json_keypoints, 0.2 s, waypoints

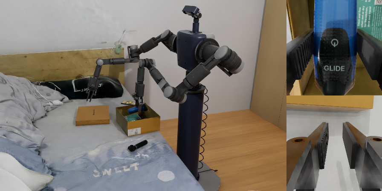R 674 -547 82, 37 13 -92, 92 -19 34, 18. L 405 -33 161, 9 0 -100, 4 -100 0, 47. Camera 982 1679 926, -32 -88 -34, -94 34 0
{"right": {"points": [629.5, -562.5, 193.0, 656.1, -543.8, 75.9, 691.2, -551.0, 88.9]}, "left": {"points": [395.0, -33.0, 281.0, 406.6, -66.3, 161.4, 404.1, 0.7, 161.4]}}

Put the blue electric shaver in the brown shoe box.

{"right": {"points": [629.5, -562.6, 192.9, 655.5, -543.8, 75.7, 691.6, -551.2, 89.1]}, "left": {"points": [395.0, -33.0, 277.7, 406.8, -62.3, 157.9, 404.2, -1.0, 158.4]}}
